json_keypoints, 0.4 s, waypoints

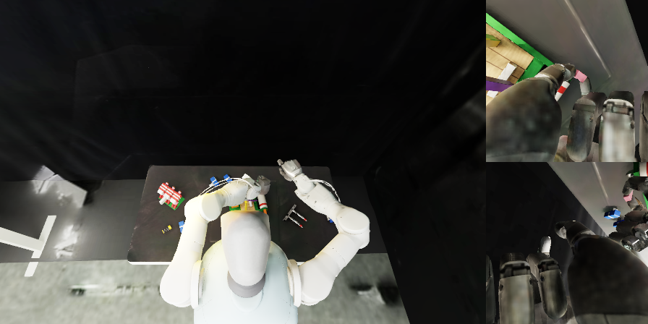R 622 -216 195, 58 29 -76, -77 -9 -63, 16, tips -35 -83 199, -30 -103 198, -18 -76 102, 2 -77 94, 20 -85 82. L 558 -107 75, 63 11 -77, 17 -99 0, 14, tips -43 88 192, -42 110 193, -20 77 100, 0 79 94, 18 86 83. Camera -91 25 1366, 54 -2 -84, -2 -100 1
{"right": {"points": [551.6, -251.1, 286.0, 635.7, -214.7, 206.5, 607.8, -217.9, 183.6], "thumb": [-34.7, -83.1, 199.5], "index": [-30.3, -102.9, 197.8], "middle": [-17.6, -75.6, 101.6], "ring": [2.4, -77.4, 93.7], "little": [20.0, -85.0, 82.0]}, "left": {"points": [482.4, -120.4, 166.4, 561.3, -123.6, 74.6, 555.6, -90.6, 74.6], "thumb": [-42.6, 88.4, 192.1], "index": [-42.3, 109.9, 192.9], "middle": [-20.4, 77.3, 100.1], "ring": [-0.4, 79.2, 94.0], "little": [17.9, 85.9, 82.7]}}

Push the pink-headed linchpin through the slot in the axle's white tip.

{"right": {"points": [551.6, -250.8, 286.1, 636.6, -214.6, 207.1, 607.0, -218.1, 183.0], "thumb": [-34.4, -83.7, 199.1], "index": [-30.2, -102.4, 197.6], "ring": [2.4, -77.5, 93.7]}, "left": {"points": [482.3, -117.4, 159.3, 558.3, -118.2, 65.9, 555.1, -98.5, 65.3], "index": [-42.2, 109.8, 192.9], "middle": [-20.5, 77.4, 100.0], "ring": [-0.5, 79.2, 93.9]}}
